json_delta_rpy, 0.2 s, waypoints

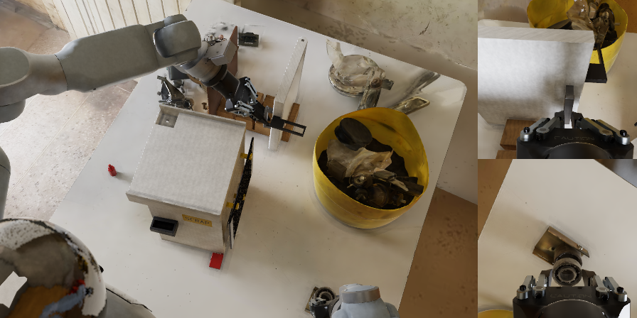R 328 -281 68, 27 21 -94, -61 80 0, 47. L 635 16 111, 12 -68 -73, -98 -18 1, 12. Camera 43 -229 1156, 40 22 -89, 47 -88 0

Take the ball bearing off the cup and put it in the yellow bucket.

{"right": {"position": {"x": -1.6, "y": 0.9, "z": 8.1}, "rotation": {"roll": -0.2, "pitch": -0.4, "yaw": 0.0}, "grip": 0.02}, "left": {"position": {"x": -0.5, "y": 0.6, "z": -3.5}, "rotation": {"roll": 0.5, "pitch": 0.4, "yaw": 0.5}, "grip": 0.00}}
